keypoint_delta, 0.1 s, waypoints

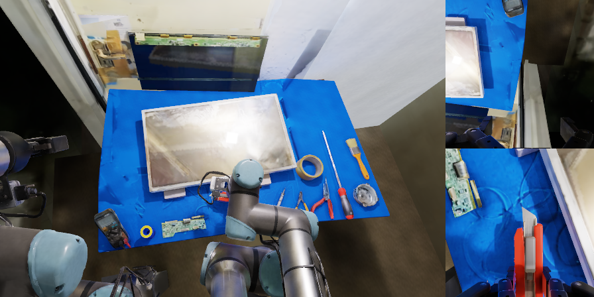R 122 932 194, 0 100 0, 15 0 99, 35. L -347 564 225, -11 87 48, -98 0 -21, 87. Camera 983, 8 92 38, 100 -9 0

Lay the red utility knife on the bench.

R500531496505500533494500465
